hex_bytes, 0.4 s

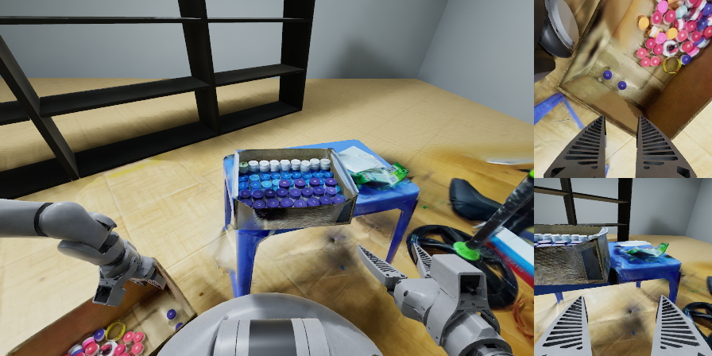R 290 436 299, 2 37 93, 100 -4 0, 118. L -356 705 344, 2 98 20, -99 0 13, 53. Base. Camera 970, 1 61 79, 100 -2 0

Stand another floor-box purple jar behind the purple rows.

8008008008008008000359C089EC3083E7278A08A6800800800
